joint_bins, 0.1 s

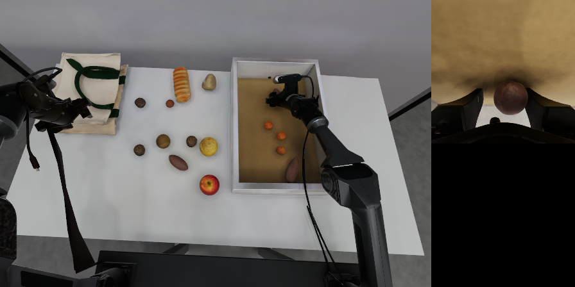R joints 5 166 -134 2 24 -2, 656 -174 15, 65 12 -75, -18 98 1, 56. L joints 19 112 -87 3 51 -17, 424 469 188, 28 11 -95, -58 81 -8, 56. Camera 160 47 758, 35 2 -94, 6 -100 0

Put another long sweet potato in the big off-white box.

128 128 128 128 127 128 147 128 128 128 128 128 128 146
